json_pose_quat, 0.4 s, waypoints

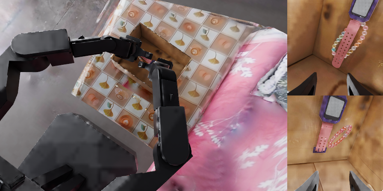R 633 -142 109, 44 -5 -90, 88 21 42, 39. L 645 26 119, 47 -5 -88, -87 -19 -45, 39. Camera 344 -215 947, 16 11 -98, 55 -84 -1
{"right": {"position": [0.633, -0.142, 0.109], "rotation": [0.193, 0.616, 0.754, 0.123], "gripper": 0.039}, "left": {"position": [0.645, 0.026, 0.119], "rotation": [0.135, -0.745, 0.622, -0.200], "gripper": 0.039}}

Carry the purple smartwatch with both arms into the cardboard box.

{"right": {"position": [0.597, -0.175, 0.177], "rotation": [0.190, 0.614, 0.754, 0.137]}, "left": {"position": [0.609, 0.060, 0.180], "rotation": [0.127, -0.743, 0.622, -0.212], "gripper": 0.041}}
